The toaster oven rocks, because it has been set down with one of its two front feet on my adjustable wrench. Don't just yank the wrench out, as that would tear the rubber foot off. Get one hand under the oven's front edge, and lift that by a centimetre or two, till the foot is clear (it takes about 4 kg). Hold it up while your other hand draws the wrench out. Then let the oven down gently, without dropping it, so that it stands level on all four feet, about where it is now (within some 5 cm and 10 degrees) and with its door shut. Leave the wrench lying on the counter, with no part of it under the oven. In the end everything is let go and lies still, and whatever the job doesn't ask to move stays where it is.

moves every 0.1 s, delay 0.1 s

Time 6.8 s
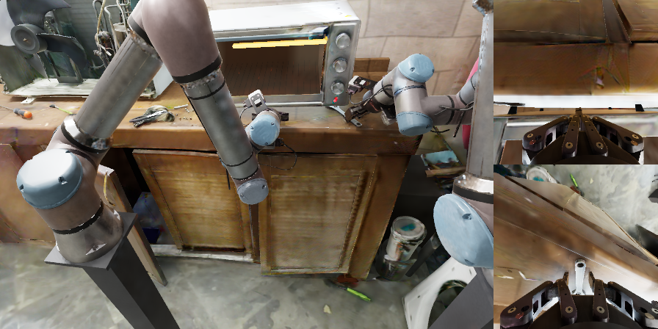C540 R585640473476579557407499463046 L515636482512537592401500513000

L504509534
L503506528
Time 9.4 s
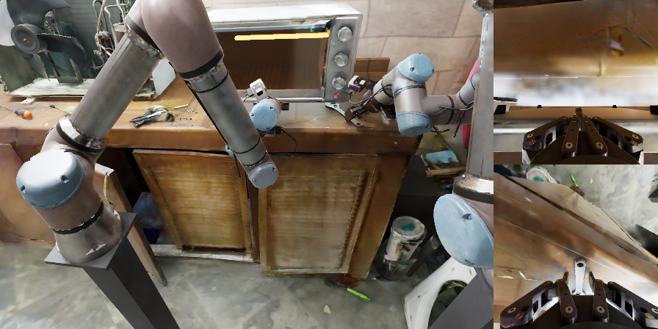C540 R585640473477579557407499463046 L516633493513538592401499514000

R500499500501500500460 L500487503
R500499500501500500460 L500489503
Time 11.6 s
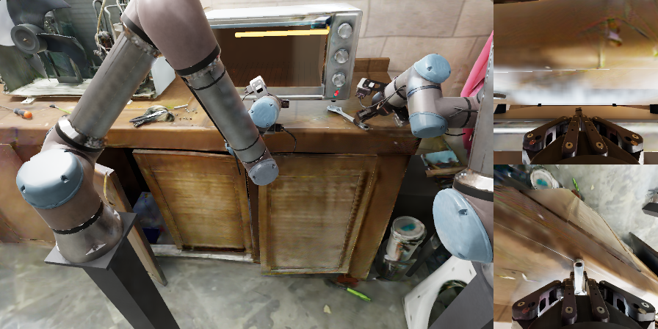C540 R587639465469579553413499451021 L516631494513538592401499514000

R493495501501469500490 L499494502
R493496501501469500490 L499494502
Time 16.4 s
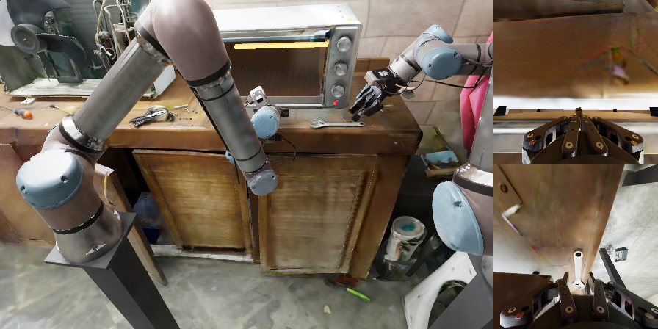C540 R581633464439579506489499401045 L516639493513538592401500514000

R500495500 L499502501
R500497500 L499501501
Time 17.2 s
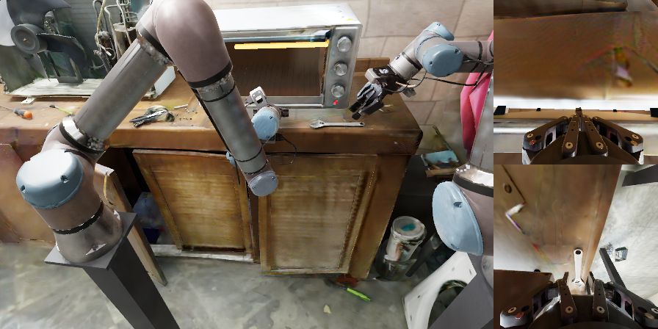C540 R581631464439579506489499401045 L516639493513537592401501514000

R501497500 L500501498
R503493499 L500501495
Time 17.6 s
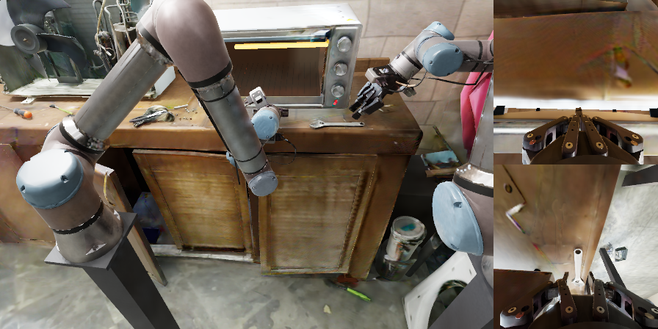C540 R581631464439579506489499401045 L516639493513537592401501514000

R513473478500519500510 L497497471
R514468471500524500510 L496492464
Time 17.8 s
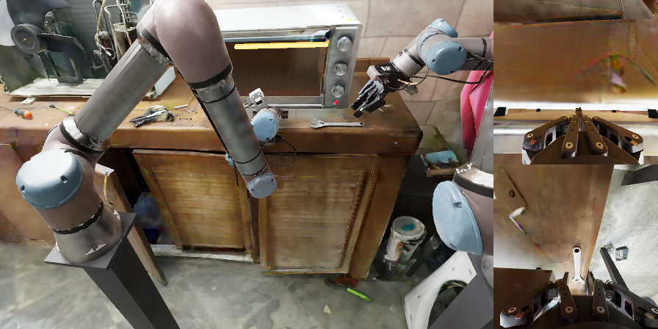C540 R582628463439579509485500401045 L515640491513537592401501514000

R515465467500528500515 L496484458
R515464464500530501515 L495478454
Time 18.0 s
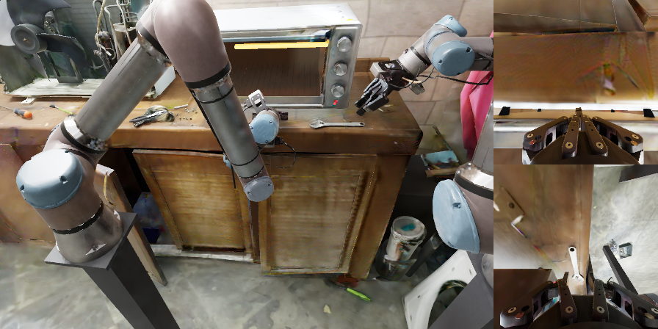C540 R584624460440579514476500403049 L515639487513537592401500514000

R516463462500531501512 L495472452
R516463462500532501510 L495468450
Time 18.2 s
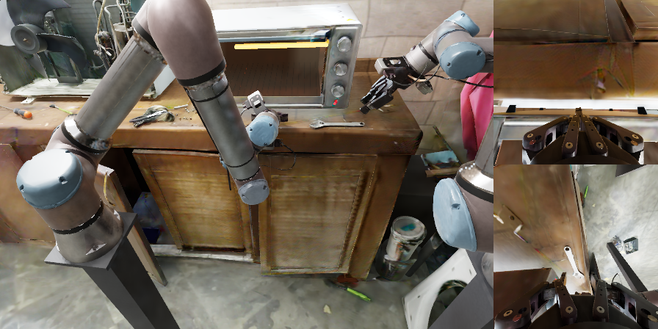C540 R586620456443579522464500407057 L514637482513537592401501514000

R515467465500529500509 L495469453
R513471468500526500509 L496470456
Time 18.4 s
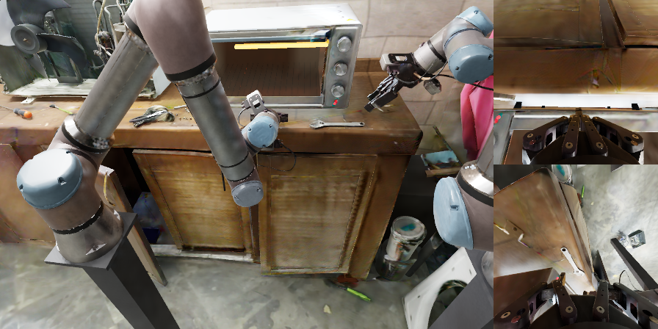C540 R587615451446579529452500412062 L514633476513537592401501514000

R510478475500520500505 L496476465
R508483481500516500500 L497481472
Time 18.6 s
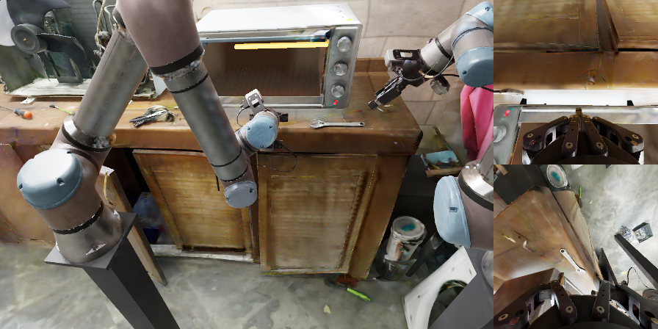C540 R589611447449579535443500418067 L513630470513537592401501514000

R506490488500510500500 L498487482
R504494493500506500500 L499492489
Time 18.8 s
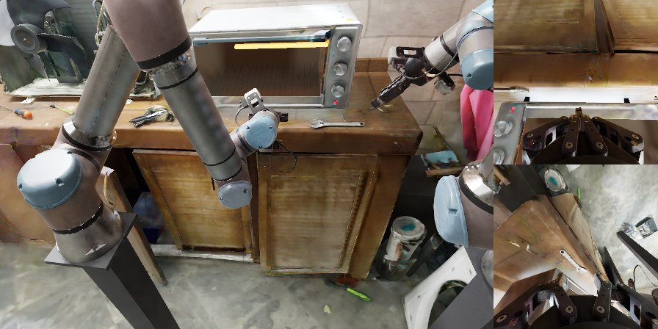C540 R590609445452579539437500422069 L512627467513537592401501514000

R502498496500503500500 L500495494
R501500498 L500497496
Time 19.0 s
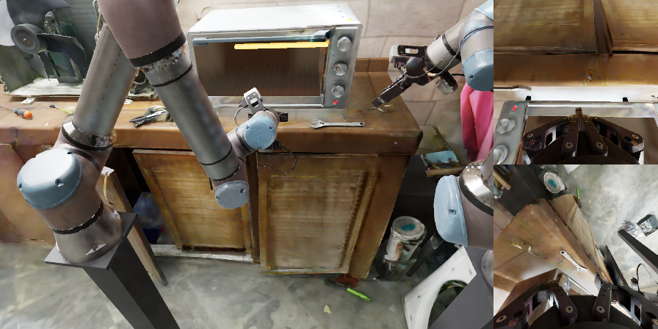C540 R590608444453579540435500424070 L512626465513537592401501514000

L501498498
L501498498
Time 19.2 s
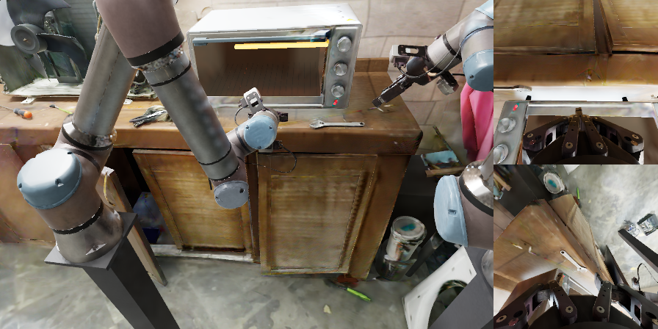C540 R590607444453579541434500425070 L512626465513537592401501514000

L501499499
L500499499
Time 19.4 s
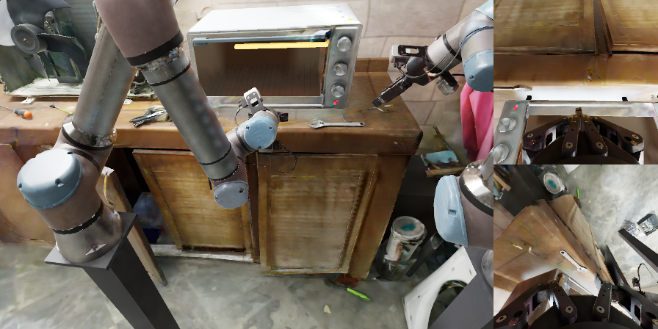C540 R590607444453579541434500425070 L512626465513537592401501514000

hold
hold
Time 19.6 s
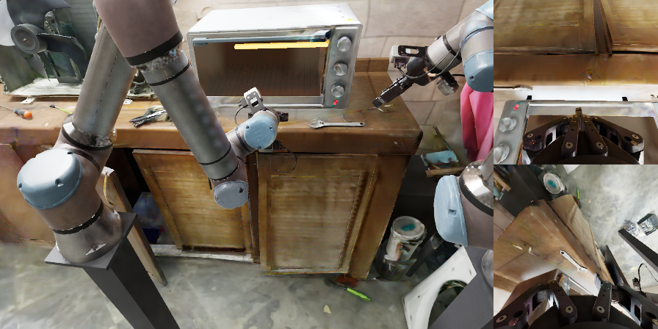C540 R591608444453579541434500425070 L512626465513537592401501514000

hold
hold
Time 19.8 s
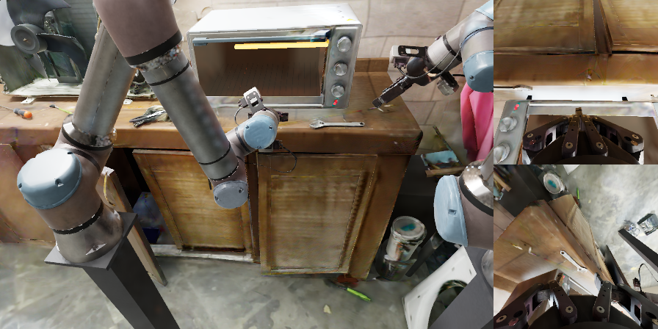C540 R591608444454579541434500425070 L512625465513537592401501514000

hold
hold
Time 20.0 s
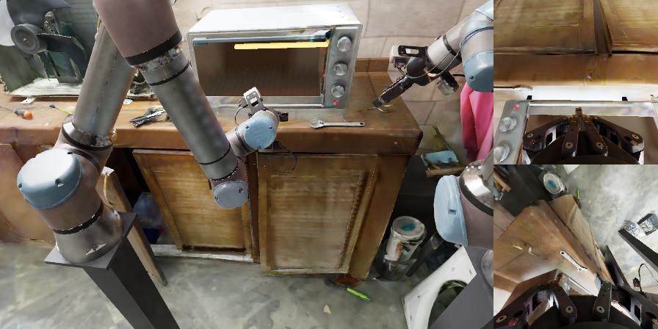C540 R591608444454579541434500425070 L512625465513537592401501514000

hold
hold
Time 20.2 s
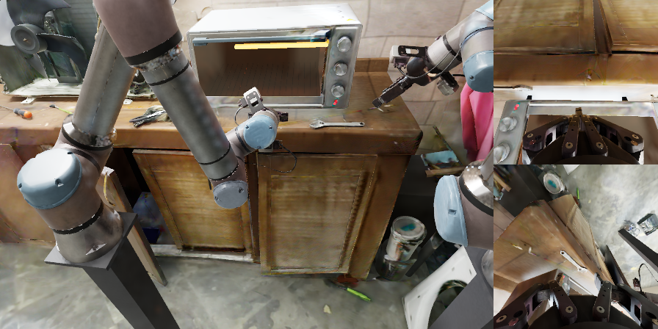C540 R591608444454579541434500425070 L512625465513537592401501514000

hold
hold
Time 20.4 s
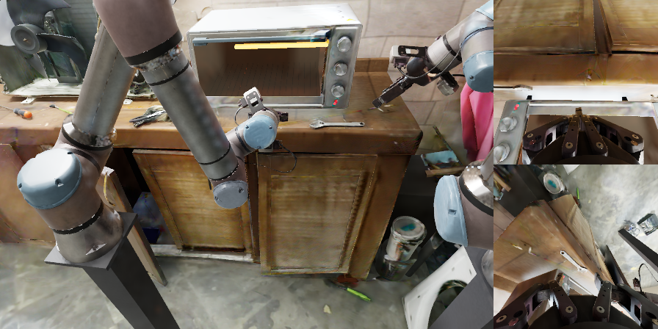C540 R591608444454579541434500425070 L512625465513537592401501514000

hold
hold
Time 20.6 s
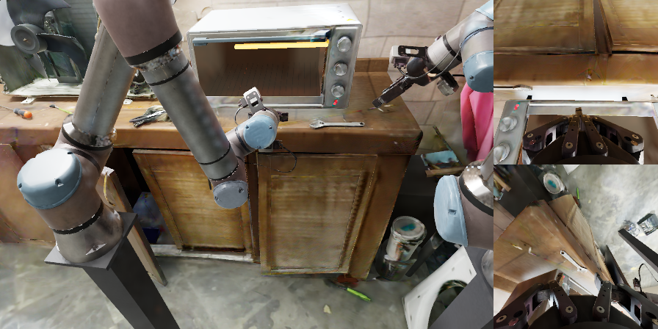C540 R591608444453579541434500425070 L512625465513537592401501514000

done
